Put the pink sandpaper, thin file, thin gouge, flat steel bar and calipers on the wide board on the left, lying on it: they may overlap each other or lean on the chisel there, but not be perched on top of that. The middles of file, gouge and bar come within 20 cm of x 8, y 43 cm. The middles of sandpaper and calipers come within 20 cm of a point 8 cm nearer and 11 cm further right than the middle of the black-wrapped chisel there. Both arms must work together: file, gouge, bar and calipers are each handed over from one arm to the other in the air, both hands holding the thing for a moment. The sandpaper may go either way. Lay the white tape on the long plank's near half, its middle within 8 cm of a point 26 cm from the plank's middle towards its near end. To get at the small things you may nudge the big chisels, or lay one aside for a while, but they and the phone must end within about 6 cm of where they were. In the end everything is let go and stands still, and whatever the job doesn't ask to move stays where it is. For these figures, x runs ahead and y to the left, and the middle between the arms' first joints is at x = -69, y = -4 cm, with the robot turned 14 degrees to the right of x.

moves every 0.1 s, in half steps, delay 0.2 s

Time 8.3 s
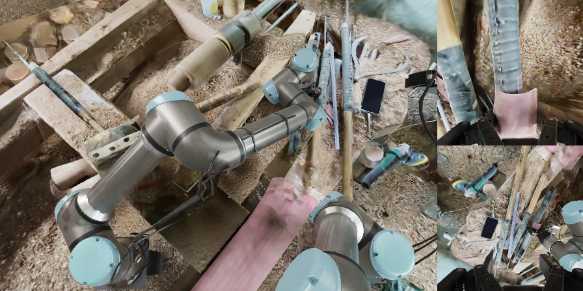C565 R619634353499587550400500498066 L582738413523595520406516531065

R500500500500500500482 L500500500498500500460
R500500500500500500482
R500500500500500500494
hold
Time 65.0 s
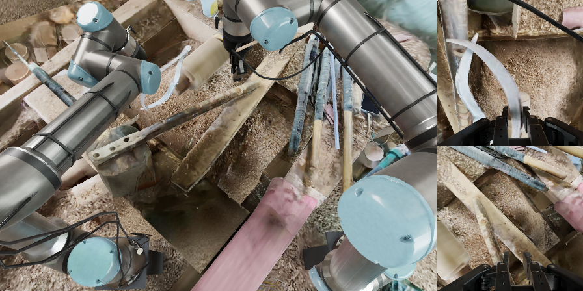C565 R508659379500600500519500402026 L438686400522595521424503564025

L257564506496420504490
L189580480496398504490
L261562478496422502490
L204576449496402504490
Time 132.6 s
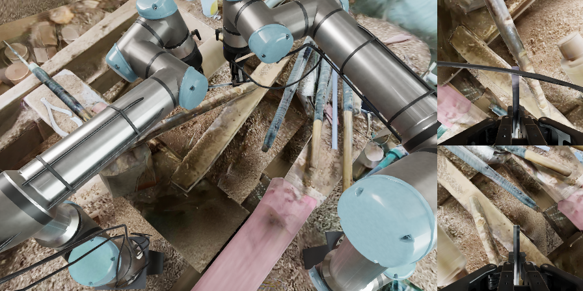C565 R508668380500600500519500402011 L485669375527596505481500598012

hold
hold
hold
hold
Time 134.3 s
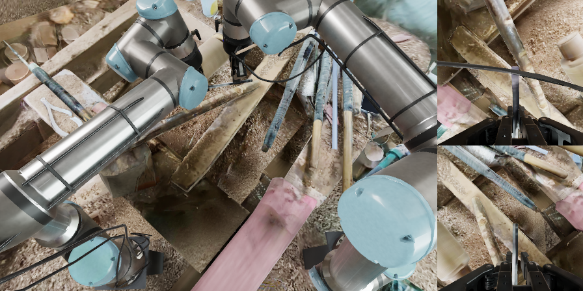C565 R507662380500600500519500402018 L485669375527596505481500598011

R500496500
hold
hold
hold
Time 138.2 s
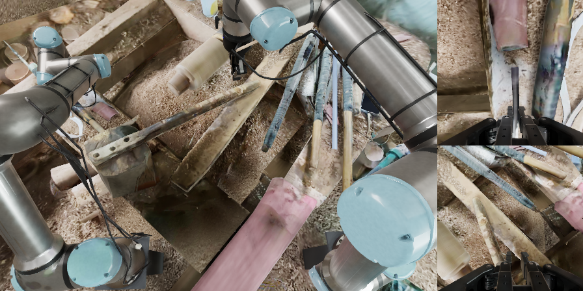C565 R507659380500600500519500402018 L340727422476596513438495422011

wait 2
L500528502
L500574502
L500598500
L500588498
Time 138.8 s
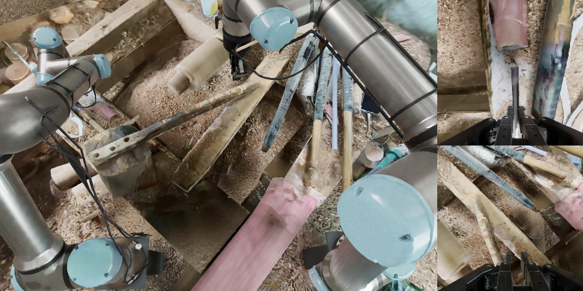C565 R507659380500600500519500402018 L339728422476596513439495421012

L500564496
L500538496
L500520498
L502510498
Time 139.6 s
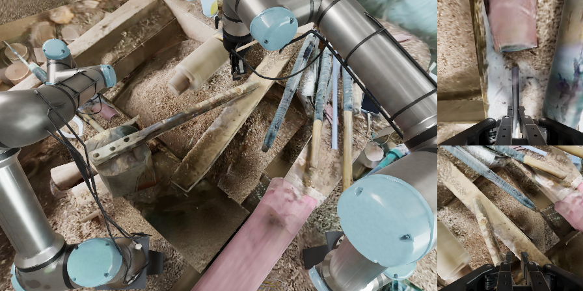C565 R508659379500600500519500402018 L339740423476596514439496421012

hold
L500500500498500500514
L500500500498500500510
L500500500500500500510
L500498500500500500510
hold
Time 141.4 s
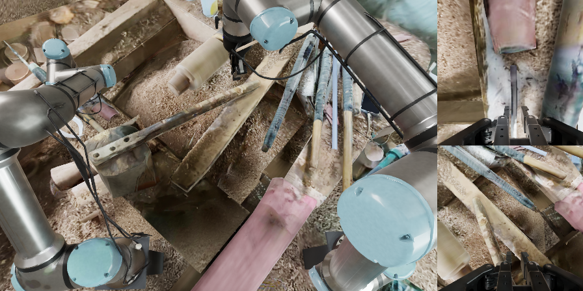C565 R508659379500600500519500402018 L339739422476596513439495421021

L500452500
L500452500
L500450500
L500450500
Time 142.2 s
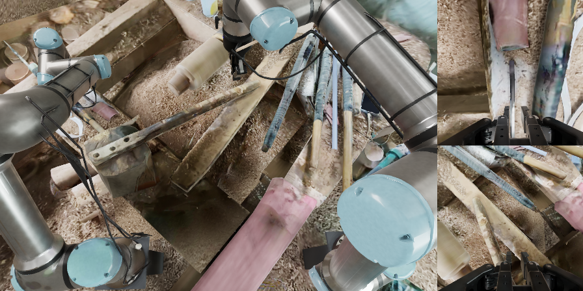C565 R508659379500600500519500402018 L339728422476596513439495421021

L500466500
L500478502
L500488502
L500494502
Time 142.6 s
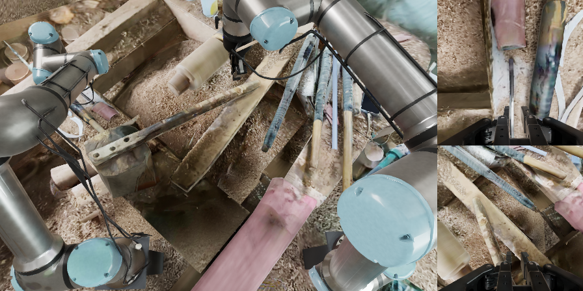C565 R508659379500600500519500402018 L339723422476596513439495421021

hold
hold
hold
hold
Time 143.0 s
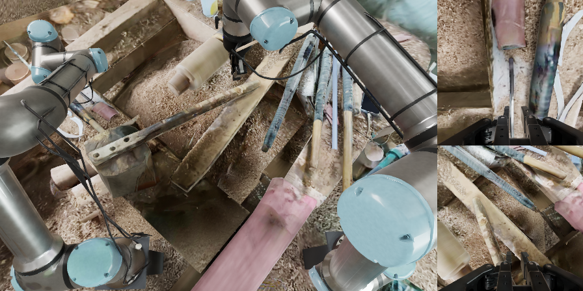C565 R508659379500600500519500402018 L339722422476596513439495421021

hold
R504502506500502500500
R511510523500512498500
R524522549500524498500
R542538582502542496500
R560556617502558494500
R583572646502574494500
R605588672504588492500
R631604691504602492500
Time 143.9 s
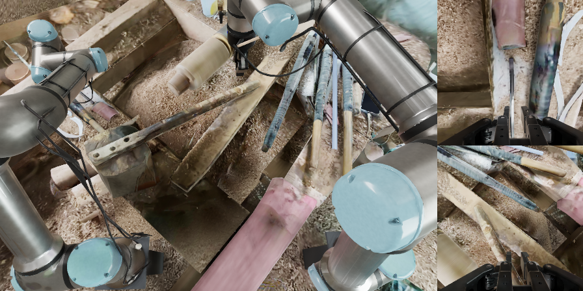C565 R512663388501600501504500400018 L339721423476596513439495421021

R608586652504582494500
R626596659504588492500
R646606666506596492500
R675624679506608490500
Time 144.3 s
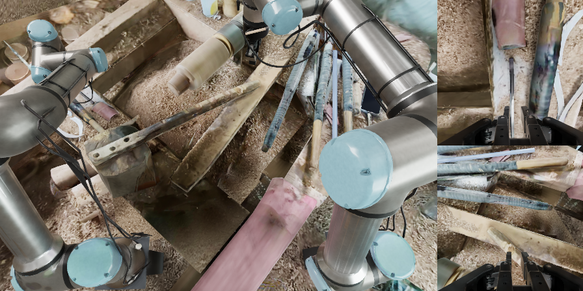C565 R525673408505600501468503405018 L339721423476596513439495421021

R645602644506588492500
R665612645506594492500
R679620639506598492500
R647598608506578494500
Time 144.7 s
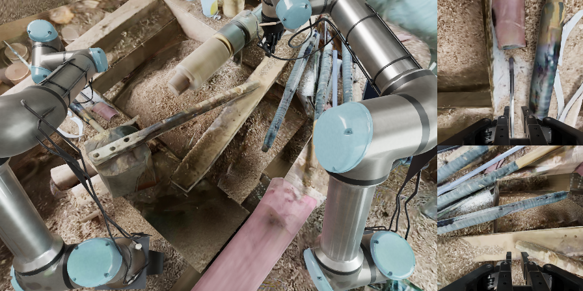C565 R540684425508600501437506423018 L339721423476596513439495421021

R667608611506586492500
R679616607506590492500
R695626606508596490500
R658602580506576492500
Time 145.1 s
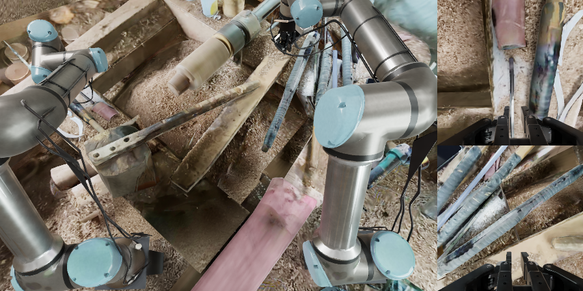C565 R559697440511599500414510450018 L339721423476596513439495421021

R659602572506574492500
R651596562506568492500
R645592553506566492500
R630582545506558494500
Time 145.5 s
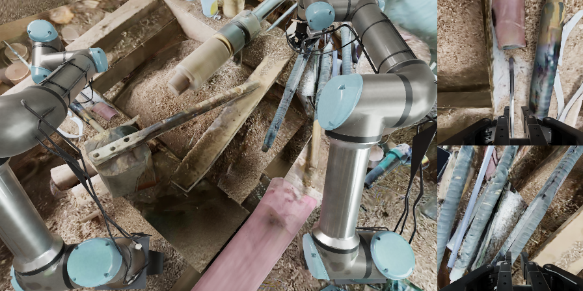C565 R581711453515599499402514487018 L339721423476596513439495421021

R600564533504544494500
R567544521502530496500
R539528512502518498500
R522516507500510500500
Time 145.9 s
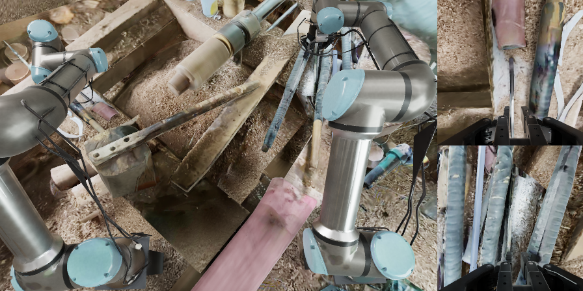C565 R597720458517599497402517511018 L339722423476596513439495421021

R512510503
R506508502
R504506500
R502506500
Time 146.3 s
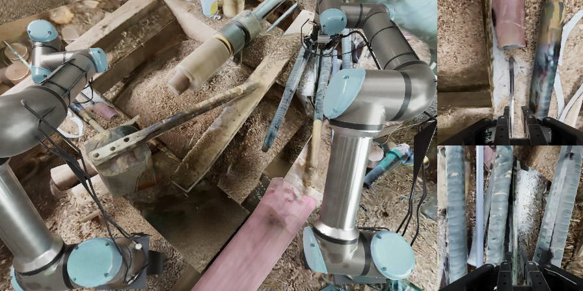C565 R600722459517598497403517517018 L339722423476596513439495421021

R502506500
R502506500
R502506500
R500504500
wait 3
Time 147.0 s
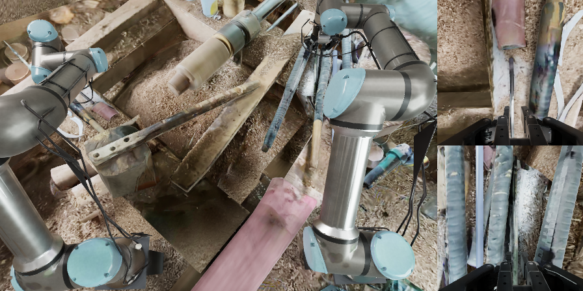C565 R601723459517599497403517517018 L339722423476596513439495421021

hold
L508496500500504500500
L530486508498512500500
L565468513496526498500
L611446522496544498500
L659422526494562496500
L705400526492580494500
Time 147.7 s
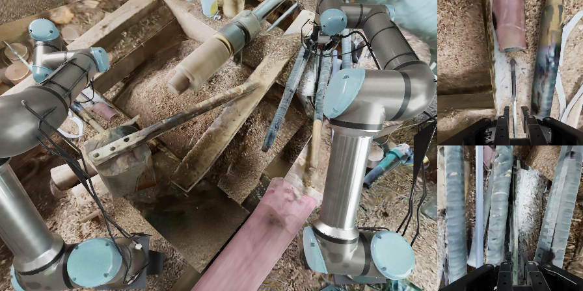C565 R601723459517599496403517517018 L341721423476596513437495423021

L747382519492596494500
L702404510494578494500
L724392497494588494500
L747382480494600494500
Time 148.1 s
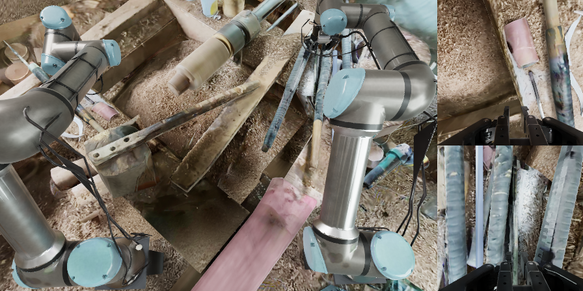C565 R601723459517599496403517517018 L361712426482597516418494443021

L701404480494580496500
L730388462496594494500
L753376441496606494500
L705400446498586494500
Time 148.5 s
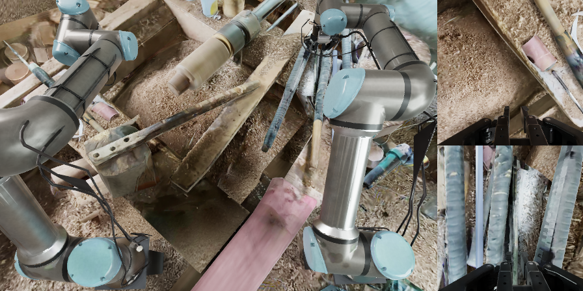C565 R601723459517599496403517517018 L391697426492598519402496481021

L728386423498600494500
L739378400500608494500
L691402416500588494500
L706392392500598494500
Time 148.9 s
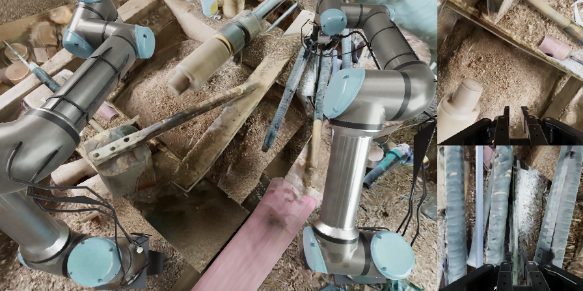C565 R601723459517599496403517517018 L418684419502598519402498521021

L707386372502604492500
L664410394502584494500
L666404376504590492500
L661404364504592492500
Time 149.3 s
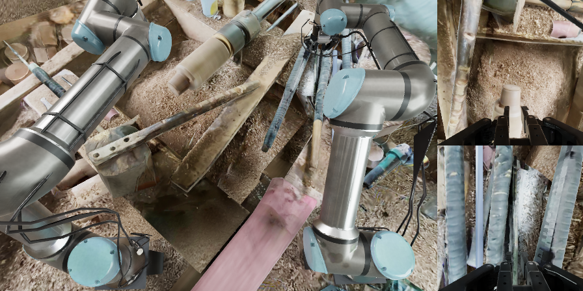C565 R601723459517599496403517517018 L443671407512598516419500558021

L660400352504596492500
L650404347506594492500
L627414356506586492500
L600428377504570492500
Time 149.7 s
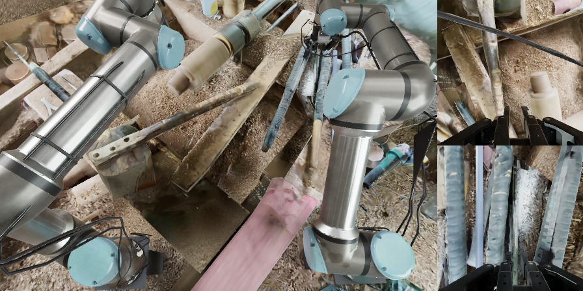C565 R601723459517599496403517517018 L461661394519597512442501581021

L571448407504552494500
L545466438502534496500
L526480463502520496500
L513490481500510498500
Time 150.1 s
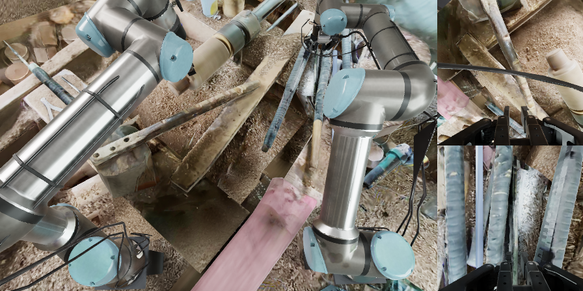C565 R601723459517599496403517517018 L476651377525596506474500597021

L506494490
L502496494
L500498496
L500496498
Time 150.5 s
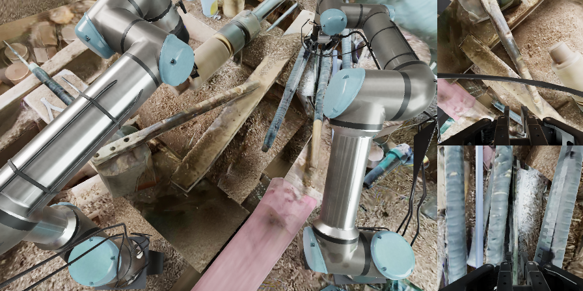C565 R601723459517599496403517517018 L479649374527596505480500598021

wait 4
R504526500502500506500
R510572499503500520500
R512596497505500526500
R512586497505500524500
R508566496503500516500
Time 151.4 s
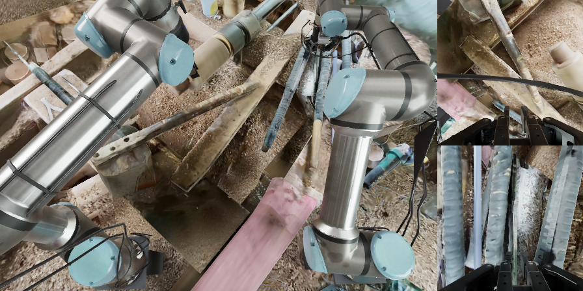C565 R601726459514599497403514517018 L479649374527596505481500598021

R504540498501500510500
R502522498
R502514498
R502510498
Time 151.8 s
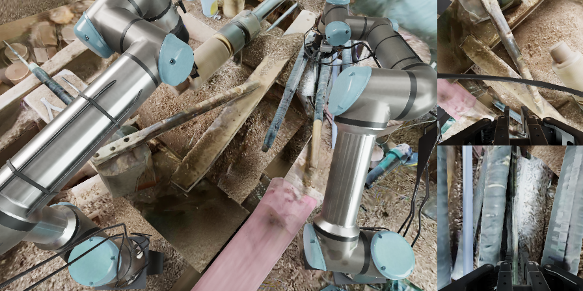C565 R602733459506600499402506518018 L479649374527596505481500598021

R500508500
R500506500
R500506500
R500506500
R500504500
R500504500
hold
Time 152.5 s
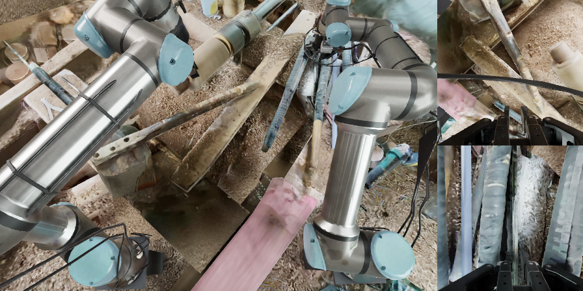C565 R602735459505600499402505518018 L479649374527596505481500598021

hold
R500504500
R500506500
R500506500
R500508500
R500506500
R500508500
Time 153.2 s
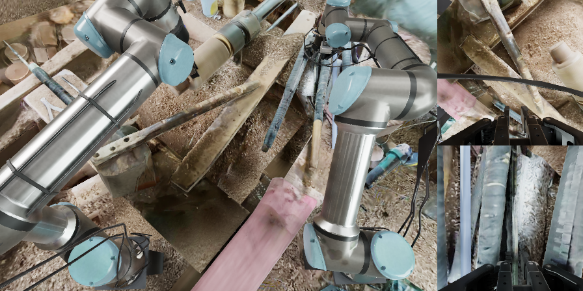C565 R602735459505600499402505518018 L479649374527596505481500598021

R500508498
R500510500
R500510498
R500508500
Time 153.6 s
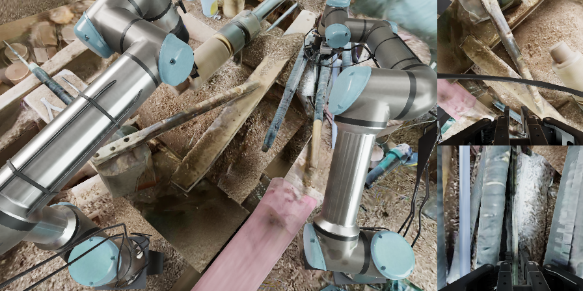C565 R602736459505600499402505518018 L479649374527596505481500598021

R500506498
R500504500
R500504500
R500502500
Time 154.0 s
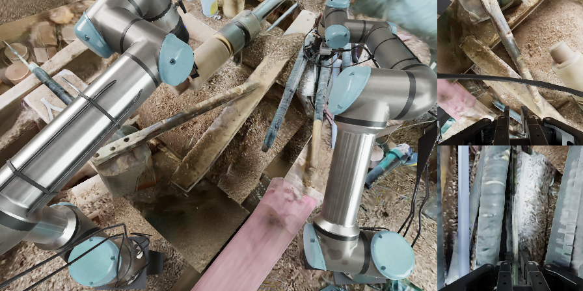C565 R602737459505600499402505518018 L479649374527596505481500598021

R500502500
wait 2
R500500500500500500482 L500500500500500500512
R500500500500500500482 L500500500500500500512
R500500500500500500482 L500500500500500500512
L500500500500500500511
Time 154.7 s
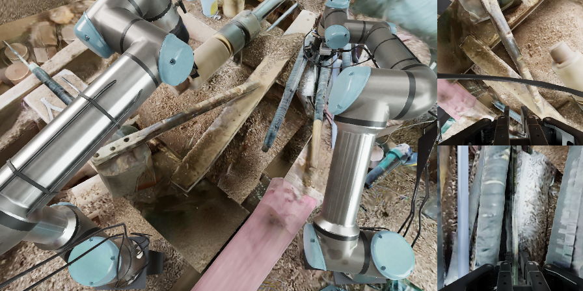C565 R602737459505600499402505518018 L479649374527596505481500598021

R498500500500498500490
R498500500500498500490
R498500500500498500490
hold
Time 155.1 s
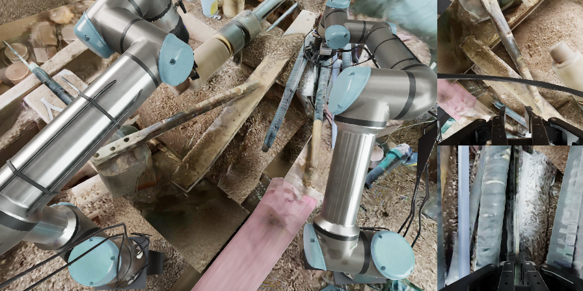C565 R602737459505600499402505518010 L479649374527596505481500598033

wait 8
R498494498500502500490
R498486500500504500490
R496476500
R496464500
R496460502
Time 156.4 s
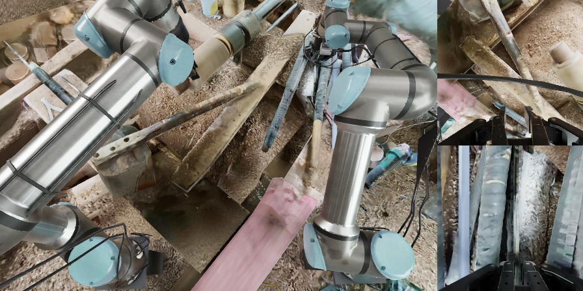C565 R602737459505600499402505517010 L479649374527596505481500598033

R498452502
R498448502
R498452502
R500450502
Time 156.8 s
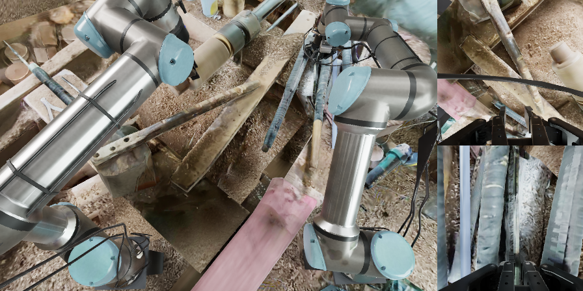C565 R601734459505600498402505518010 L479649374527596505481500598033

R502448502
R502446502
R502442502
R502446502
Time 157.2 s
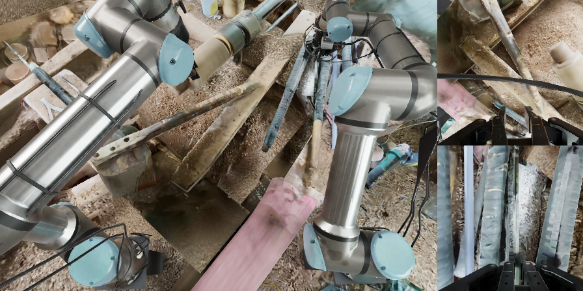C565 R601729459505600498402505518010 L479649374527596505481500598033

R502446502
R502446502
R504444502
R504442502
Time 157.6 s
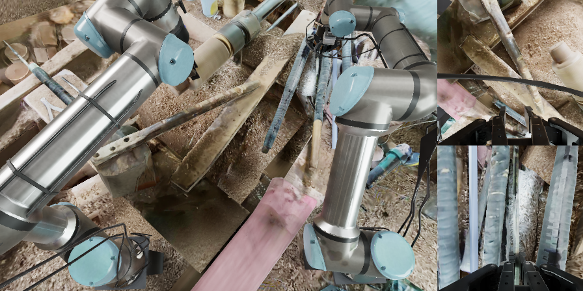C565 R601724459505600498402505518010 L479649374527596505481500598033

R504442502
R504442502
R504442502
R504440500
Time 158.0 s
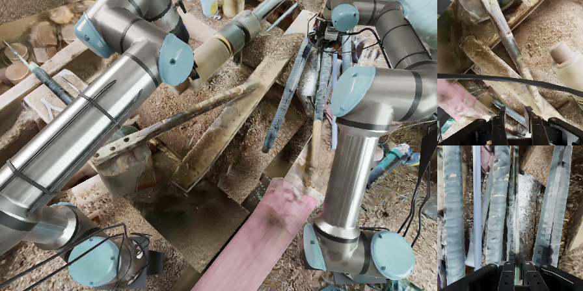C565 R601718459505600498402505518010 L479649374527596505481500598033

R502440500
R502450500
R502462500
R504474502
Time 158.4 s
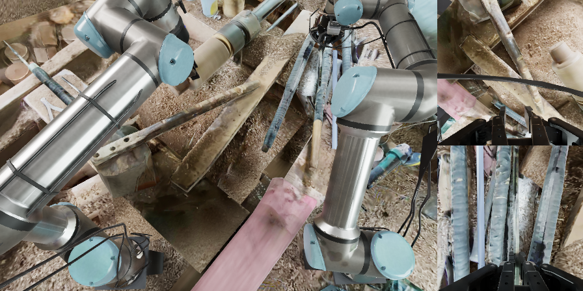C565 R601712459505600498402505518010 L479649374527596505481500598033

R504482502
R504488502
R504490500
R504492500
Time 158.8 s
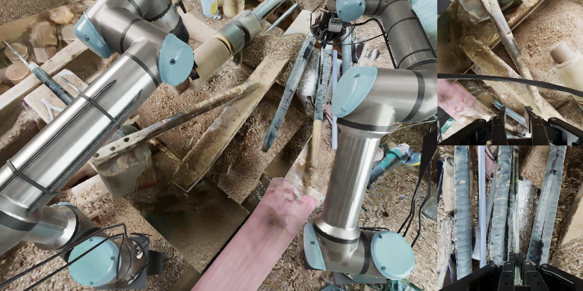C565 R601709459505600498402505518010 L479649374527596505481500598033

R502492500
R502492500
R502492500
R504492500
R504492500
R504492500
R502494500
R502496500
hold
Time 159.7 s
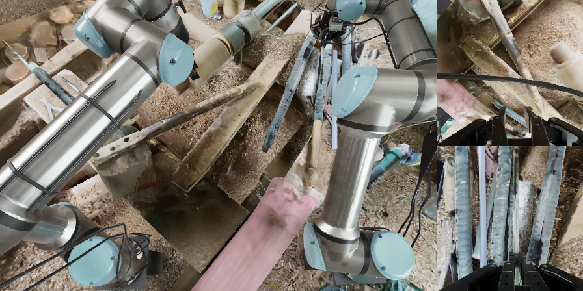C565 R601709459505600498402505518010 L479649374527596505481500598033

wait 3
R494498498500498500490
R474490493500490500490
R445478481500476502490
R408464467498458502490
R370450449498442502490
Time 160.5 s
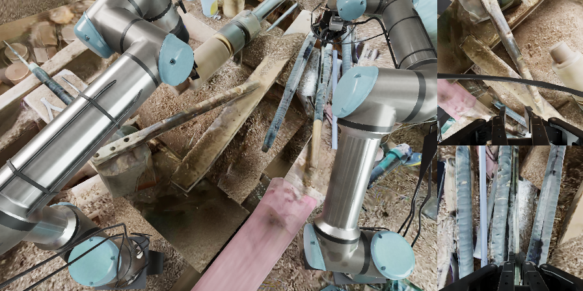C565 R600708459505600499402505518010 L479649374527596505481500598033

R335436432498424502490
R306424412498410504490
R285416391498398504490
R330434409498418504490
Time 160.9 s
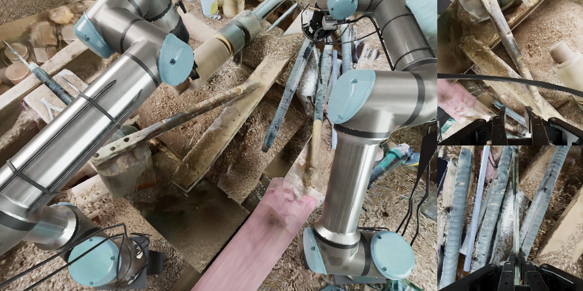C565 R590703455505600499400505500010 L479649374527596505481500598033

R321430393498410502490
R314426374498404502490
R297420348496390502490
R338436374498410502490
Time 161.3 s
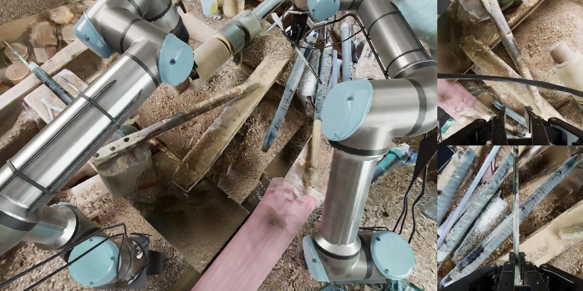C565 R567694444504600500407504463010 L479649374527596505481500598033

R335434357496404502490
R338434344498400502490
R331430323498392504490
R367444355498414502490
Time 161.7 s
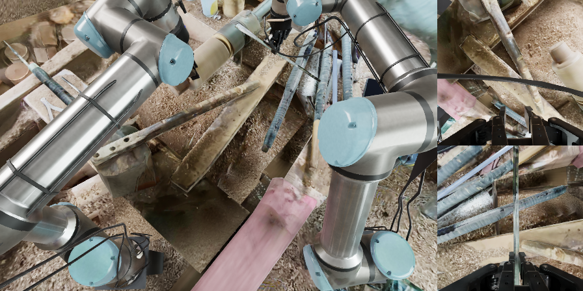C565 R543684426503600500433502426010 L479649374527596505481500598033

R374446347498412502490
R384450344498412502490
R386452338498410502490
R396454339498412502490
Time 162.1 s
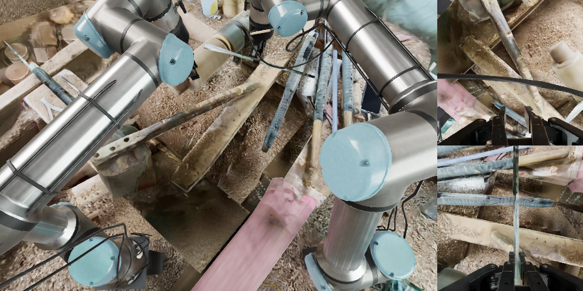C565 R525676408502600501466501406010 L479649374527596505481500598033

R409460351498420502490
R428468374498434502490
R449478405498450502490
R467486438498468502490
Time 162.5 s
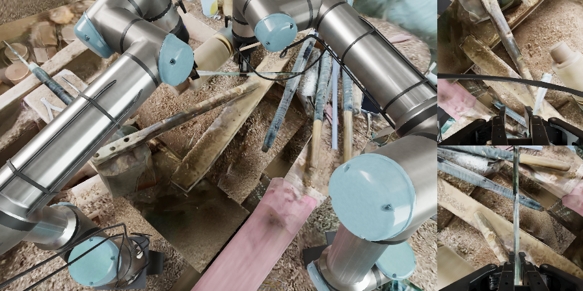C565 R513670389501600500501500400010 L479649374527596505481500598033

R482494463500482502490
R491498480500490500490
R495500490
R496502494
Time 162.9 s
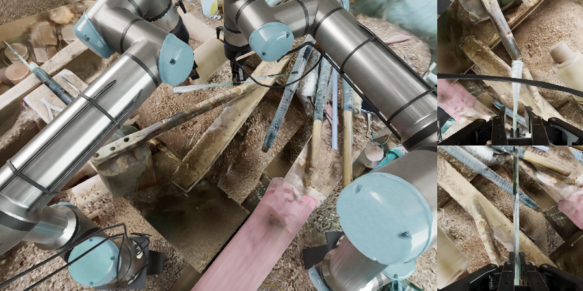C565 R508668381500600500517500401010 L479649374527596505481500598033

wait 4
L514526503500500498500
L538580508502500494500
L562632509503500490500
L566644507503500488500
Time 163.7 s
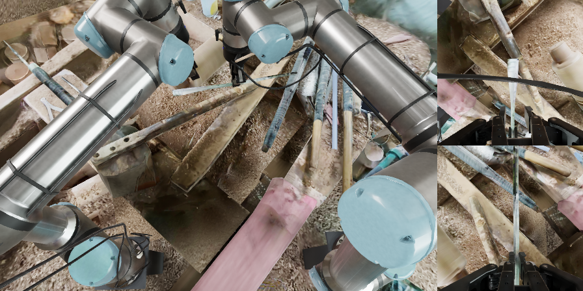C565 R508668379501600500519500402010 L479649374527596505481500598033

L552616503503500490500
L534578500500500494500
L520544499
L510522499
